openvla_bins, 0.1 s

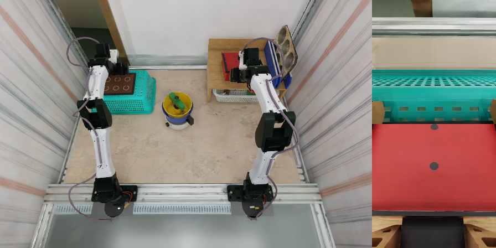R 258 -235 992, -2 -20 98, 100 -2 2, 44. L -376 -297 1120, 0 -17 99, 100 -3 -1, 81. Camera 960, -1 -48 -88

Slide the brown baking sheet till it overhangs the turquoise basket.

128 128 130 128 128 128 0 128 128 128 128 128 128 225
